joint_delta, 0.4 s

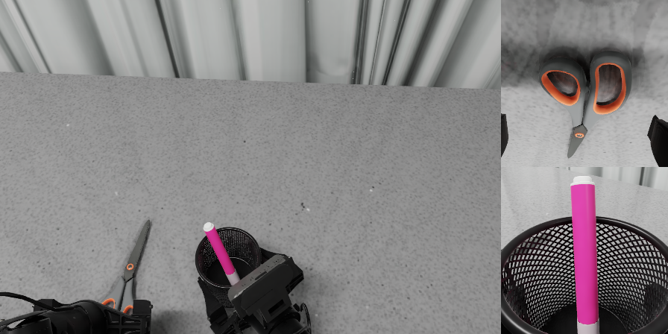R joints 65 90 -27 35 -46 -21, 247 -4 60, 73 61 -29, 64 -77 0, 85. L joints -61 64 -42 27 60 104, 174 160 58, 45 -4 -89, -2 100 -6, 98. Camera 8 -45 669, 57 3 -82, 5 -100 0

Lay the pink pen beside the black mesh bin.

R500500500500500500475 L497434520513395278492
